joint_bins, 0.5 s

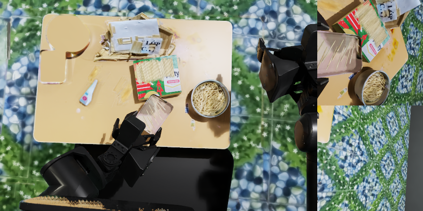R joints 19 -25 -8 -116 -24 44 6, 457 -330 220, 80 13 -58, 15 -99 0, 105. L joints 28 25 -41 -116 14 33 16, 228 2 86, 58 -41 -70, -54 -84 5, 76. Camera 190 -36 1012, 10 1 -100, 4 -100 0

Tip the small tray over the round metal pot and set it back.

128 128 128 128 128 128 128 255 115 87 110 148 121 148 147 146
